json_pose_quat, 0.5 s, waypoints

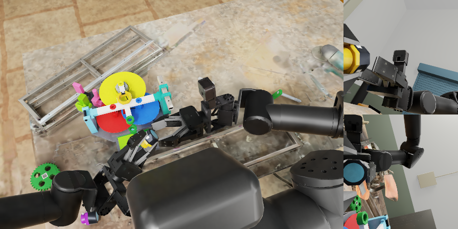R 317 -33 255, -2 100 0, 96 2 -26, 55. L 317 1 248, 40 -83 40, -21 -51 -83, 40. Camera 12 44 877, 48 -18 -86, -35 -94 0
{"right": {"position": [0.317, -0.033, 0.255], "rotation": [0.566, -0.558, -0.436, -0.423], "gripper": 0.055}, "left": {"position": [0.317, 0.001, 0.248], "rotation": [0.010, -0.233, 0.496, -0.836], "gripper": 0.040}}

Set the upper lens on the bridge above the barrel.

{"right": {"position": [0.317, -0.017, 0.256], "rotation": [0.565, -0.559, -0.437, -0.422], "gripper": 0.054}, "left": {"rotation": [0.011, -0.232, 0.497, -0.836], "gripper": 0.000}}
